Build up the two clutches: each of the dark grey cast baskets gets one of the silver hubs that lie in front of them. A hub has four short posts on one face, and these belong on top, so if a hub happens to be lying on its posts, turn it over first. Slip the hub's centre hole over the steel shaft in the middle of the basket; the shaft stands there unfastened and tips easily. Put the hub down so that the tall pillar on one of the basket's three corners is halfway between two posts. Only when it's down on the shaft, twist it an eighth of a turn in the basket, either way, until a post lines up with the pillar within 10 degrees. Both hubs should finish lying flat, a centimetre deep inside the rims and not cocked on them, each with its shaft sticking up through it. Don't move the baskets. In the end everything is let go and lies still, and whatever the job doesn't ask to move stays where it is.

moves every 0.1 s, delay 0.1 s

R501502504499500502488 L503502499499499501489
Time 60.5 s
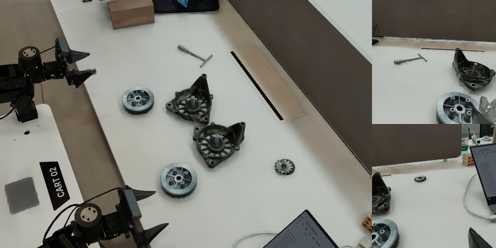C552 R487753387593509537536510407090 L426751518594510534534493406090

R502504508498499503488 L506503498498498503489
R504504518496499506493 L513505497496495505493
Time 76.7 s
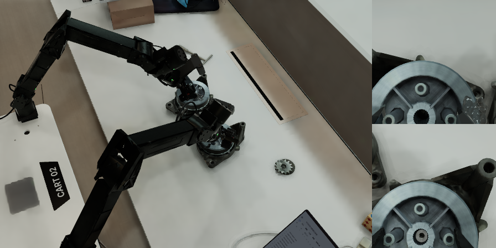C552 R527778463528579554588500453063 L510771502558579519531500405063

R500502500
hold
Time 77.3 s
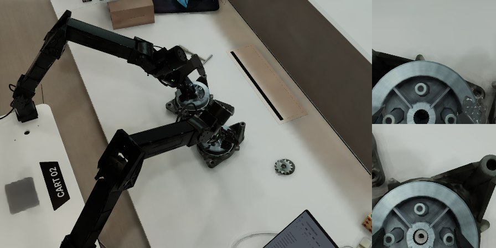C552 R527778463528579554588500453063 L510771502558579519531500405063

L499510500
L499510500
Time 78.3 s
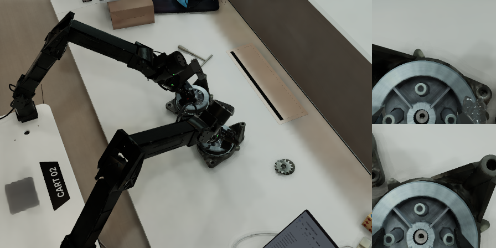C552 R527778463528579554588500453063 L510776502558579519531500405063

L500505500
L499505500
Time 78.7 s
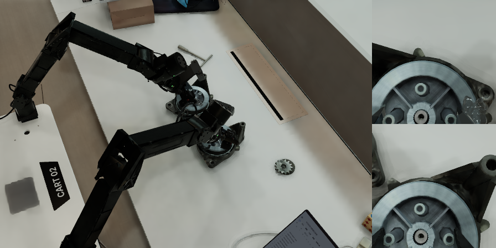C552 R527778463528579554588501453063 L510777502558579519531500405063

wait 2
R500501500 L500501500
R500502500 L500502500
R500503500 L500502499
R501503500 L501503499
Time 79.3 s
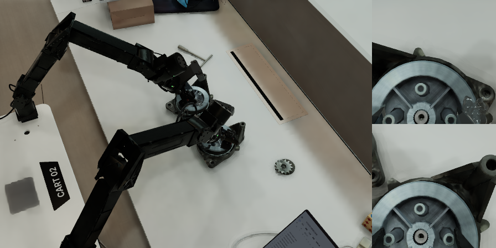C552 R527778463528579554588501453063 L510778502558579519531500405063

R501502500500503501490 L501502499500504500490
R501501500500506501490 L500500498500507500490
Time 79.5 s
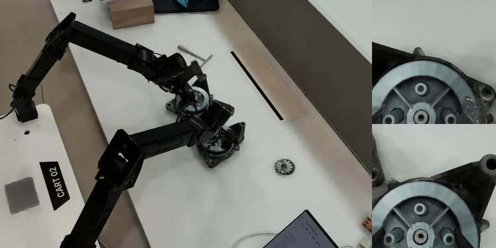C552 R527778463528579554588501453063 L510778502558579519530500405063

R502501499500510500490 L500500497500511500490
R502501499500512500490 L498500496500513501490
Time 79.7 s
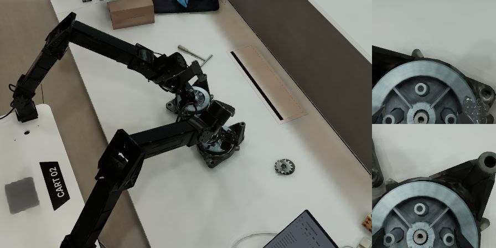C552 R527779463530580552586502448063 L510778502560579516525500403063

R503500498500515499490 L498500496500515501490
R503500497500517500490 L498500495500517501490
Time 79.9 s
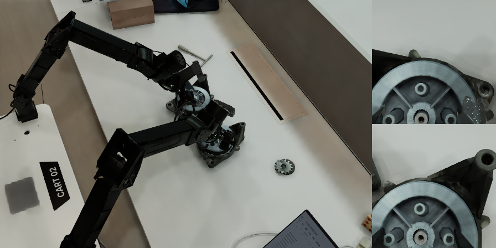C552 R527779463534580550582502442063 L511778502561579511518500402063

R503499497499518500490 L498500495500518501490
R503499496499519499490 L497500495500519501490
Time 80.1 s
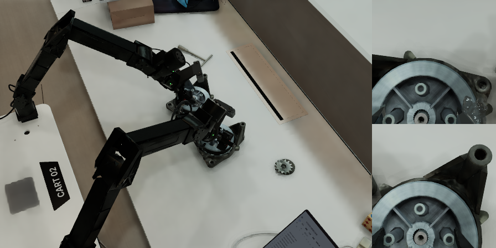C552 R527779463538580546576502435063 L511778502562579505508500400063

R503500496500520499490 L497500495500520501490
R503499495500520499490 L497500495500520501490
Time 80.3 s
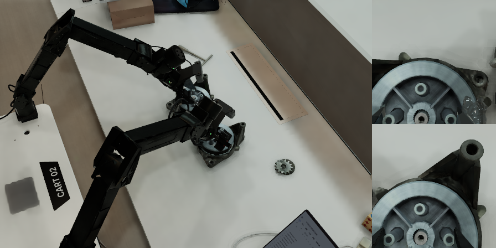C552 R527779463544580541566501425063 L511778501562579497495501400063

R503499495500520499490 L496500494500520501490
R503500495499520500490 L497500494500520501490
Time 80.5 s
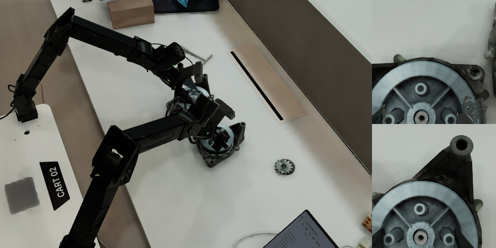C552 R527779463547580537560502420063 L510778501561579493487501401063

R503500495499519499490 L498500495500519501490
R503500496499518499490 L498500495499518501490
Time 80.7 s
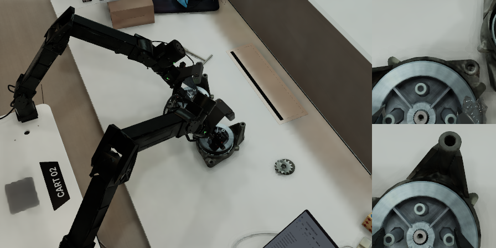C552 R528779462551580531550502413063 L510778501560579486474502403063

R504500496499516499490 L497500494498517501490
R504500496498515498490 L497500494498516501490
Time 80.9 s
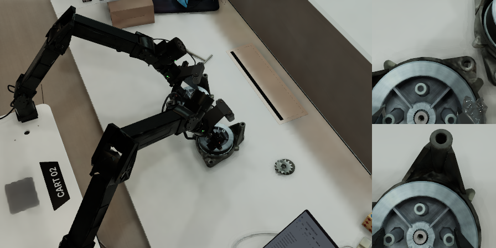C552 R528779463553581527542502409063 L510778501558579481466502406063

R504499496498514498490 L497500494498514501490
R503499495498514497490 L497500494498513501490
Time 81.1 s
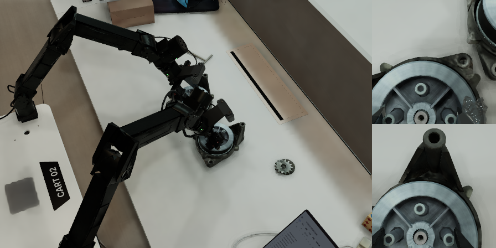C552 R528779463554581524538502407063 L511778501557579478461503408063

R502500495498512498490 L497500495498512501490
R502500496498511497490 L496500495497511501490
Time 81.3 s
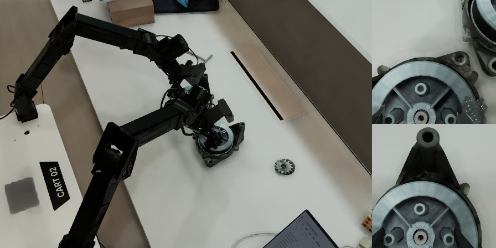C552 R528779462555581520532502405063 L511778501556579475456503410063

R503499496498508497490 L496500495497508501490
R503499496498505497490 L496500495497505501490
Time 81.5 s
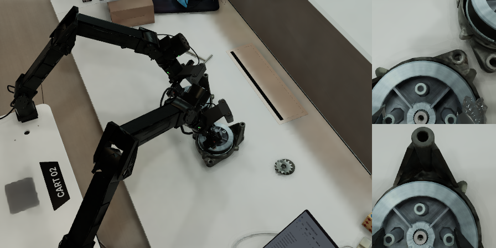C552 R528779462556581518528502404063 L511778501555579473452503412063

R503499496498503497490 L497500495497504501490
R503499496498503497490 L497500495496503501490
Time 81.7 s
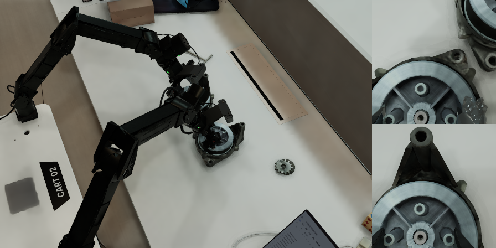C552 R528779462556581518528502404063 L511778501554579473452503412063

R503499496498503497490 L497500495496503501490
R503499496498503497490 L497500495497502501490
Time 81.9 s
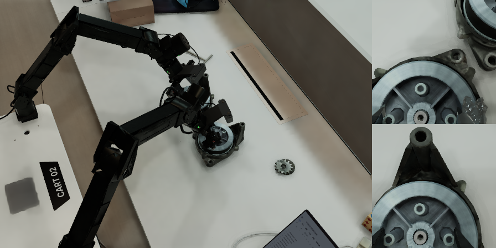C552 R528778462557580517527501404063 L510778501554579472451502413063

R503500497498502498490 L498500495498502501490
R503500497 L498500496
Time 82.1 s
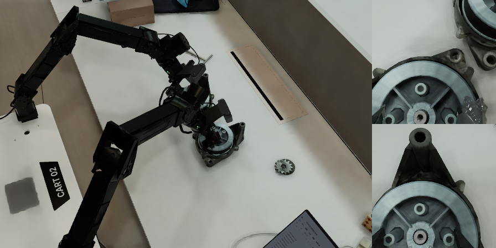C552 R528779462558580516526500403063 L510778501554579471451502413063

R502500498 L498500496
R502499498 L499500496
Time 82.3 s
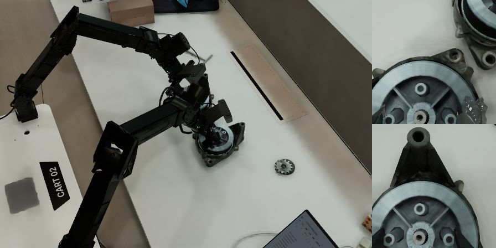C552 R528779462558580516526500403063 L510778501553579470450501413063

R502499498 L499500497
R502499498 L499500498
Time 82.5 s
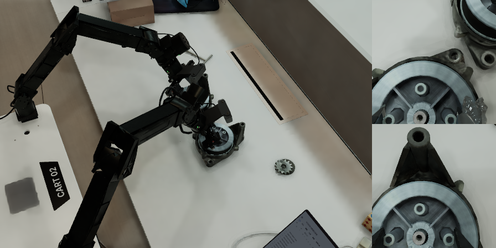C552 R528779462558580516526500403063 L510778501553579470450501413063

R502499498 L500500498
R501499498 L500500498
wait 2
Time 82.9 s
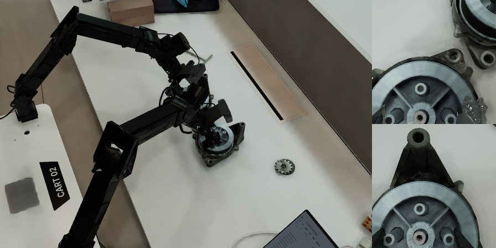C552 R528779462558580515526500403063 L510778501553579470450500413063

hold
hold
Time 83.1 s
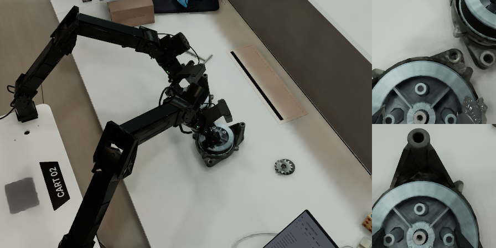C552 R528778462558580515526500403063 L510778501553579470450500413063

R500501500 L500499499500500500517
L500499499500500500517
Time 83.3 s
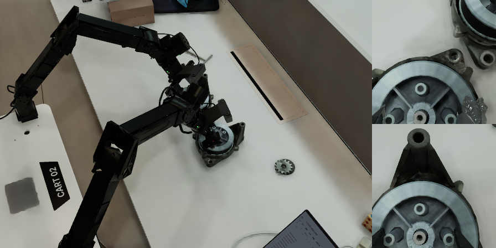C552 R528778462558580515526500403063 L510778500553579470450500413064

R500501500500500500516 L500496499500500500514
R500501500500500500516 L496501505502498503500
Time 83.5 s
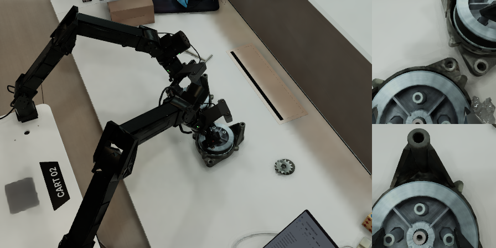C552 R528778462559580515526499403064 L511774498555576466448500415078

R500498500500500500513 L489494507502497504500
R492504500500497505500 L483486507502497504500
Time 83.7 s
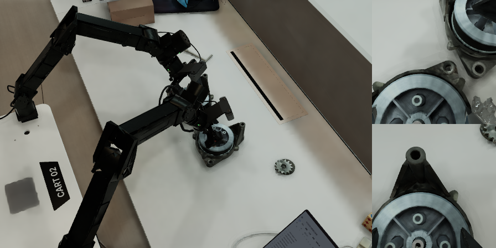C552 R532774462564576514522500403077 L510771498555576466448500415078

R485500496499497507500 L471479506502497504500
R480493493498496507500 L462479506502497505500
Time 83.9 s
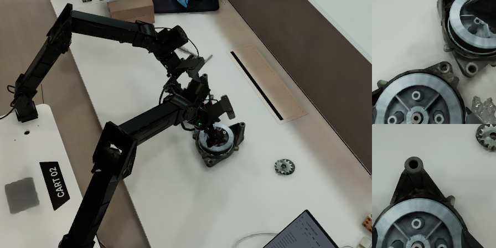C552 R531772461564575514522500403077 L507766498556576466448501415078

R472486484498496507500 L457481506502497505500
R465485477498496507500 L457482507502498504500
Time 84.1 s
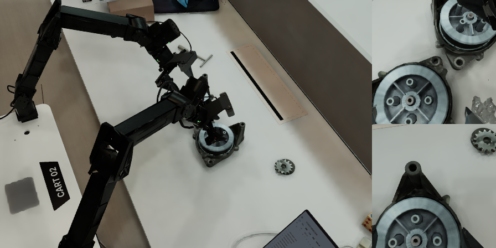C552 R529765459564575515523500403077 L500759498556576467448501414078

R467492478498497508500 L468493507502498505500
R472500484498497508500 L481502507503498505500
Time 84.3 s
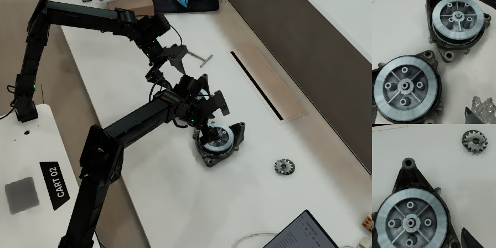C552 R524758454565575516523501403077 L494753498557575466448501415078

R476508488497497508500 L487510506503498506500
R478511491497497508500 L488511506503497505500
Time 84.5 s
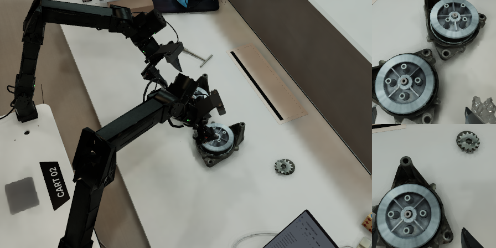C552 R522756451564575515523500403077 L493753498556576466448500415078

R481511493498497507500 L490509507503497505500
R482512494498497507500 L492509507503497504500
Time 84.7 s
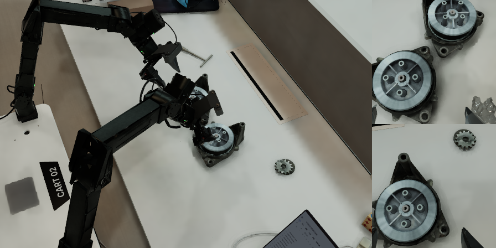C552 R521755450565575515523500403077 L492753498556576466448500415078

R484513496498496508500 L493510508503497504500
R484513497498496508500 L494511508503497504500
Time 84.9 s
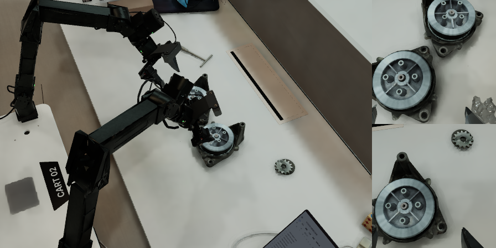C552 R520753449565575515522500403077 L491753498556576466448500415078

R483514496498496508500 L496512507503497504500
R483514496498496508500 L496511508503497504500
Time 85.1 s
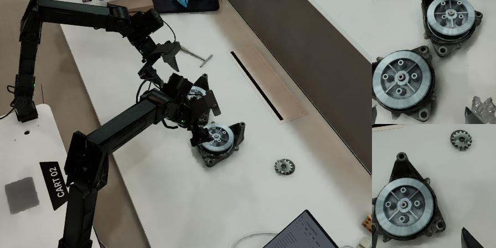C552 R519752448565575515522500403077 L491753498556576466448500415078

R484515497498496508500 L496511508503497504500
R485517500497496508500 L496510506502498504500
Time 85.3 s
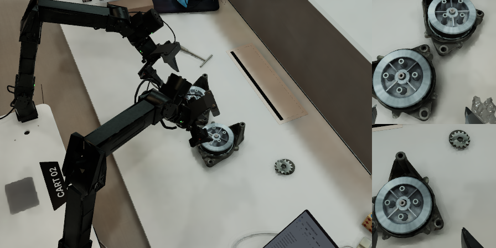C552 R519752447565574515522500403077 L491753498555577468449501414078

R486519501497496508500 L497507504501499503500
R487519501498496508500 L498505502
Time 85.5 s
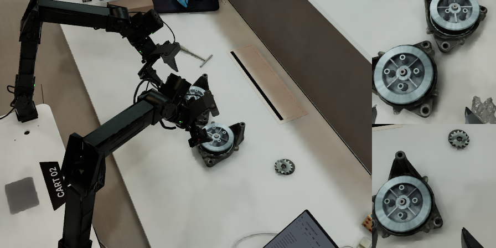C552 R518752447565575515523500403077 L490754499554578469450501414078

R488518501498497508500 L499504501
R489518501498497508500 L500503501
